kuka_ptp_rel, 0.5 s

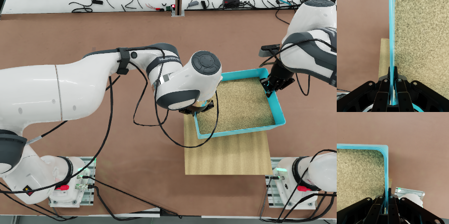R joints 13 -22 10 -141 11 102 10, 292 -355 278, -32 0 -95, 14 -99 -5, 5. L joints -42 12 -28 -106 4 118 -80, 213 -50 279, -2 -2 -100, 13 -99 2, 6. Camera -36 34 1033, 32 2 -95, 0 -100 -2

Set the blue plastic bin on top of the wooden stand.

R: PTP_REL {A1 2.69, A2 -14.26, A3 1.46, A4 -9.51, A5 4.73, A6 -3.77, A7 5.97}
R: GRIP(0.3)
L: PTP_REL {A1 -1.78, A2 -3.38, A3 -1.94, A4 -4.01, A5 -1.99, A6 0.73, A7 1.29}
L: GRIP(0.3)
